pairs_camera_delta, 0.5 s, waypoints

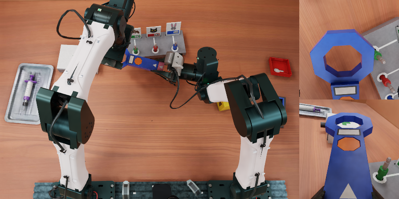R 20 -115 888, -95 -20 25, 24 -96 14, 36. L -99 -157 833, -2 11 99, 28 -95 11, 91. Camera 897, -1 -32 -95

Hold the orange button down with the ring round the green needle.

R: position x=+35 y=-32 z=+1 rotation rx=-8.4 ry=+3.8 rz=+7.1 grip=-11 | L: position x=+48 y=-9 z=+4 rotation rx=+11.2 ry=+9.4 rz=+42.7 grip=+1
